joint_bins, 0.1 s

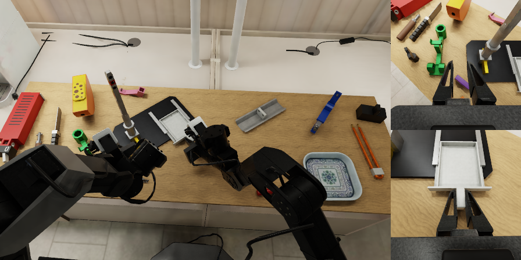R joints 39 149 -71 -44 3 -2, 453 43 57, 65 57 -50, 66 -75 0, 12. L joints -37 117 -50 5 56 -68, 347 240 158, 65 57 -50, 66 -75 0, 20. Camera 40 -6 774, 53 4 -85, 7 -100 0

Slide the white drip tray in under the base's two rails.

128 129 124 131 128 128 0 128 128 128 128 128 128 58
